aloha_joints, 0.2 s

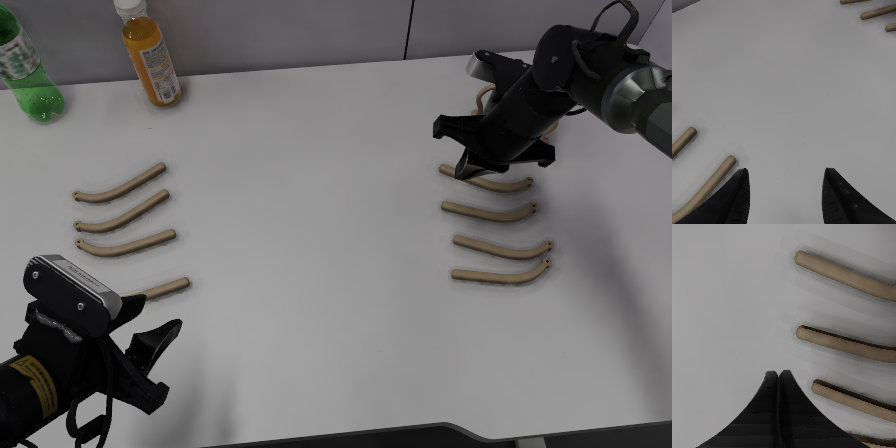R joints 7 114 -82 17 55 7, 410 -208 109, 14 28 -95, -15 -94 -30, 0. L joints -42 54 -21 21 12 -20, 213 145 177, 62 -45 -64, -62 -79 -4, 38. Camera 6 -18 714, 49 -4 -87, -7 -100 0
[-0.725, 0.940, -0.371, 0.365, 0.209, -0.342, 0.39, 0.131, 1.988, -1.433, 0.292, 0.967, 0.130, 0.00]

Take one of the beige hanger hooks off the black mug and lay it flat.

[-0.724, 0.947, -0.371, 0.366, 0.195, -0.346, 0.38, 0.131, 2.001, -1.504, 0.199, 1.003, 0.251, 0.26]
